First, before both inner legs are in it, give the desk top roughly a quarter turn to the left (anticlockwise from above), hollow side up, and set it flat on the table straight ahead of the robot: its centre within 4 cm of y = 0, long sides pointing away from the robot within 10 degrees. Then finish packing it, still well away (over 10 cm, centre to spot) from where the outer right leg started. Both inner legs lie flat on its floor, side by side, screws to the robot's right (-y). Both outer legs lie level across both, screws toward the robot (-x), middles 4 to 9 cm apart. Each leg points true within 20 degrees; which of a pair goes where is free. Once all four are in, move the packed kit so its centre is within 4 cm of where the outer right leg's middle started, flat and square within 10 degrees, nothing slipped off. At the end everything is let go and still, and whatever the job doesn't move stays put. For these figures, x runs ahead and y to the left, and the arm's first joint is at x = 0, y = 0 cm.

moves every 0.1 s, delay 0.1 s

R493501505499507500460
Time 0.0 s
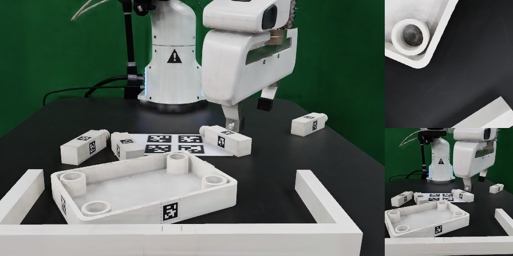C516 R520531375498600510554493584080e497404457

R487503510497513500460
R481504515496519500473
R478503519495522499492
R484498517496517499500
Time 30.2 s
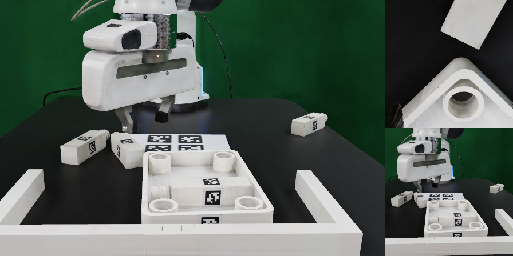C516 R483540396499600503566498575055e482399464

R481488536497524500500
R484488531497521500500
R490490523497515500500
R492490520497512500500
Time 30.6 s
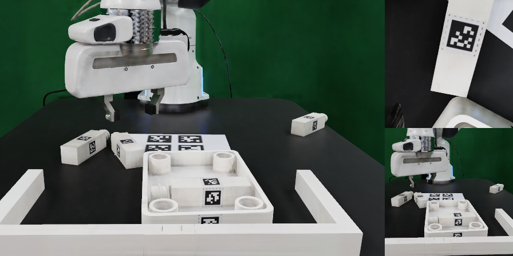C516 R478538404499600503580499560055e482396469

R493491518497511500500
R492492517497510499500
R492492516497510499500
R492492516497509500500
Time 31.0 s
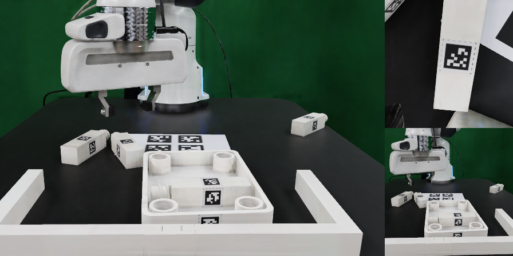C516 R475538407499600502586499551055e482395472

R493492515497509500500
R494491515497509500500
R495491514498507500500
R497492511498505500500
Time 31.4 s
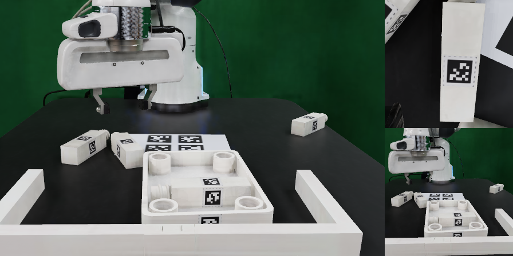C516 R473538409500600502589499545055e482394473

R498492510497503500500
R499493508497503500500
R499493508498503500500
R499493508498502500500
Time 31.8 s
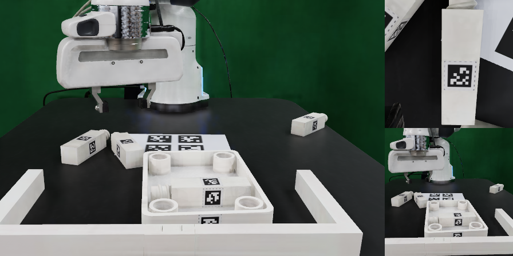C516 R473537410499600502590500543055e482394474

R499493508498502500500
R499493507
R500495505
R500497503
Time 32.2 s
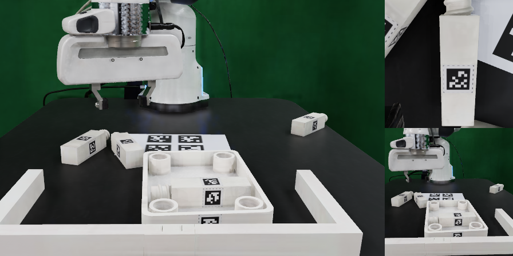C516 R472536412499600501591500541055e483393476

hold
hold
R500502498
R500502498
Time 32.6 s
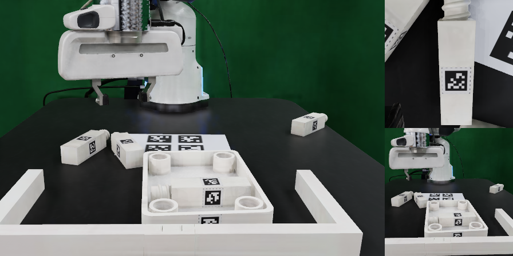C516 R472535413499600500591501541055e483392478

R500502498
R500502498
R500502498
R500502498
